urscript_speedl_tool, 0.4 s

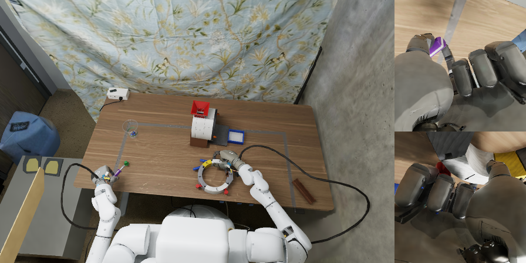R 117 1294 613, -50 86 1, 1 1 -100, 21, tips -34 -157 233, -32 -188 233, -9 -152 134, 12 -153 130, 32 -157 124. L -438 1240 499, 11 98 14, -79 0 62, 15, tips -51 156 225, -51 181 226, -23 155 127, -2 156 126, 18 164 119. Camera 1329, 1 84 54, 100 -1 0

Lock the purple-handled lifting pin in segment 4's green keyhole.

speedl(in_tool([0.000, 0.000, 0.000, 0.00, 0.00, 0.00]), a=5) # right
rq_move(255) # right
set_thumb([0.000, 0.000, 0.000]) # right
set_index([0.000, 0.000, 0.000]) # right
set_middle([0.000, 0.000, 0.000]) # right
set_ring([0.000, 0.000, 0.000]) # right
set_little([0.000, 0.000, 0.000]) # right
speedl(in_tool([-0.100, -0.092, 0.017, 0.07, -0.01, 0.44]), a=5) # left
rq_move(255) # left
set_thumb([0.000, 0.000, 0.000]) # left
set_index([0.000, 0.000, 0.000]) # left
set_middle([0.000, 0.000, 0.000]) # left
set_ring([0.000, 0.000, 0.000]) # left
set_little([0.000, 0.000, 0.000]) # left
